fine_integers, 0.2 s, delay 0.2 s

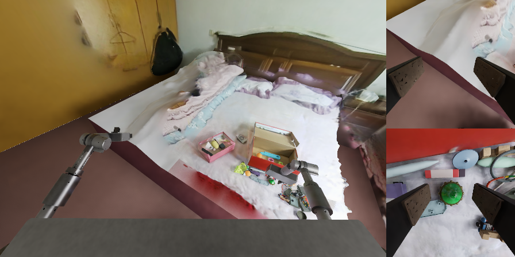R 509 -559 40, 21 -13 -97, -54 -84 0, 62. L 663 443 306, 72 0 -69, 1 -100 2, 78. Base. Camera 81 2 918, 73 0 -68, 0 -100 1
50906,-55935,3974,29278,-8502,3637,6239,66282,44338,30639,28804,297,12323,7800,0,0,0

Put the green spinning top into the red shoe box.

50744,-55941,1643,29298,-8543,3558,5643,66281,44340,30641,28817,318,12299,7800,0,0,0
